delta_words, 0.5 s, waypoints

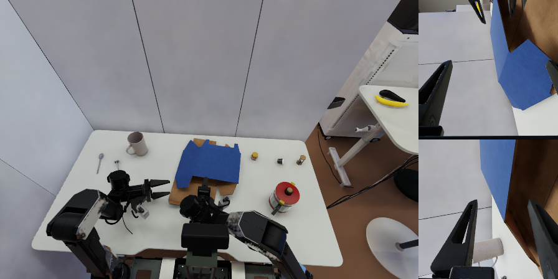R 5 774 372, 10 27 96, -3 96 -27, 51. L -153 749 337, 96 12 23, -12 99 -3, 96. Camera 853, 2 78 62, 100 -3 0

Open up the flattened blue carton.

R left 2 down 6 away 4 tipaway 4 close 1 L right 0 tipaway 0 open 1
